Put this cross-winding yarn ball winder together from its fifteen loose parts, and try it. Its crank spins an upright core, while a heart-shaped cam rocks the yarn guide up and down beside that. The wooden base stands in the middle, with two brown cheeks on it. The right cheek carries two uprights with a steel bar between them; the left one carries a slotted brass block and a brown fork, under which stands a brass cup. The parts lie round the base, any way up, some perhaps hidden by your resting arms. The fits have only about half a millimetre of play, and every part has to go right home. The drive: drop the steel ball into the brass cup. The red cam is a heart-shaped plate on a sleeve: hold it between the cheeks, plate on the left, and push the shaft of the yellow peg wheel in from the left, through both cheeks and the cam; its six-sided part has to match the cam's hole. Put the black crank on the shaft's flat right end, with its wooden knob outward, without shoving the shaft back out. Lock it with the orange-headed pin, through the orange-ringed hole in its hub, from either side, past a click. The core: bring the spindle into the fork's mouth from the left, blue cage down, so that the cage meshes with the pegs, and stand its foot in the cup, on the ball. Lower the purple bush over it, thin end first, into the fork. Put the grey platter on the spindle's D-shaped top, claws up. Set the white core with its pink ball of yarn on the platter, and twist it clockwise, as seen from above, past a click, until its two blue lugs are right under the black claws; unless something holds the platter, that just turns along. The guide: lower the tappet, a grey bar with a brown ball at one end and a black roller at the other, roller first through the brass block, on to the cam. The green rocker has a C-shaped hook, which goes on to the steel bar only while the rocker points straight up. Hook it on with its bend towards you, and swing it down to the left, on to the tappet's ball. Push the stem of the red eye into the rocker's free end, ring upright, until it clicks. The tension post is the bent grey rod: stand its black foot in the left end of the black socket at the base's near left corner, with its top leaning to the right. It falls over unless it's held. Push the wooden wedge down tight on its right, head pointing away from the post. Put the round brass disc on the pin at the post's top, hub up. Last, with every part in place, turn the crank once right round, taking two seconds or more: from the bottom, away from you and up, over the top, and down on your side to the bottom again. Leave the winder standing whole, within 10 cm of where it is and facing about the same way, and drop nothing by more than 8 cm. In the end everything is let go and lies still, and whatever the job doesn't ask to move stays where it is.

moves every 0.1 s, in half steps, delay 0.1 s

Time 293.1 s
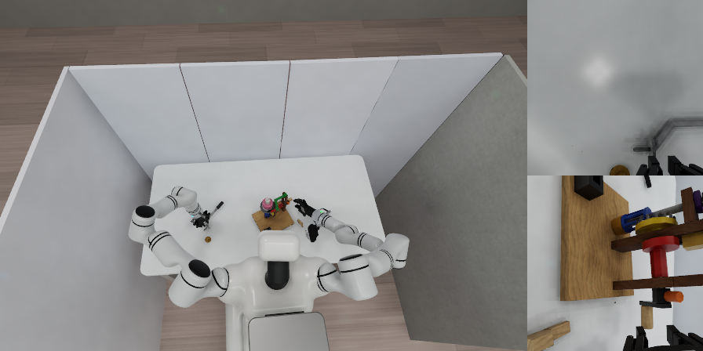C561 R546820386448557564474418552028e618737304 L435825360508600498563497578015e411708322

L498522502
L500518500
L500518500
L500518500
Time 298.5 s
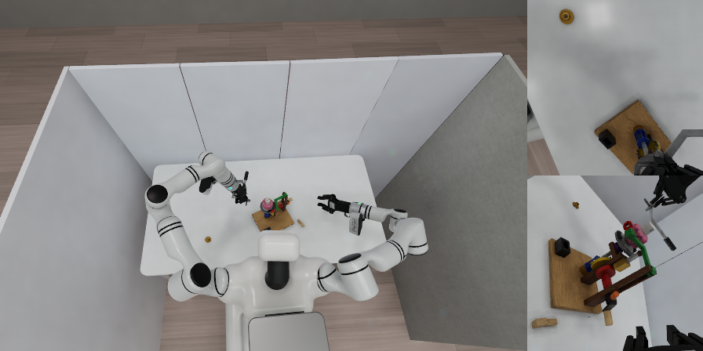C561 R569791376419542541491422562028e625716310 L490776373534594499514496599004e427688334

L543466510499494494497
L543466510499492494497
L545462508497488494497
L549460509499492494497
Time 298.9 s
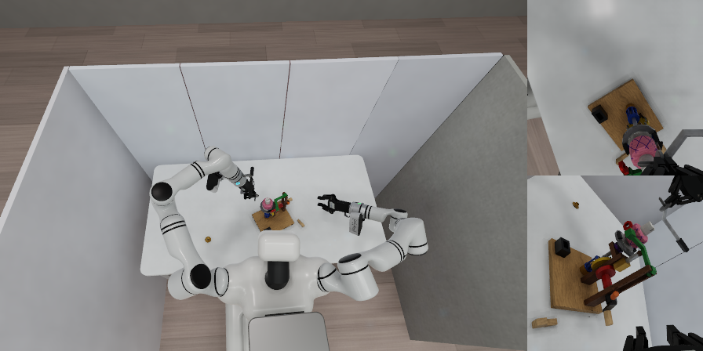C561 R569791376419542541491422562028e625716310 L497770375537593500507497600004e431686335

L539470509499494496497
L527478506
L522482503500496498497
L522484503498496498497
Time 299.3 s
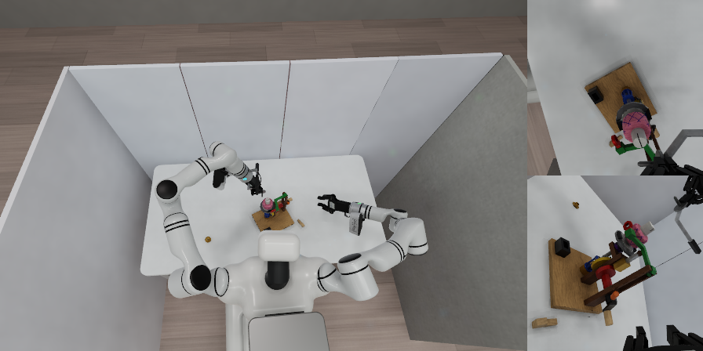C561 R569791376419542541491422562028e625716310 L503764376540592501502498600004e435684336

L522484503501498496497
L518486502
L516488500500498498497
L516488502
